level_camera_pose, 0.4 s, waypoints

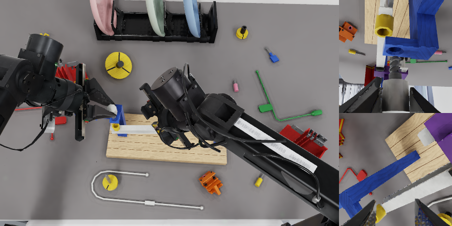R -15 647 282, -46 82 34, 59 57 -57, 31. L -101 619 291, 70 71 8, -12 1 99, 20. Camera 853, 4 91 42, 100 -4 0
R496662321454582534559557443031 L475655323570571508488501599020

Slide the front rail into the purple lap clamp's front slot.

R495658321446571545568568474032 L475655323569572507488501599000
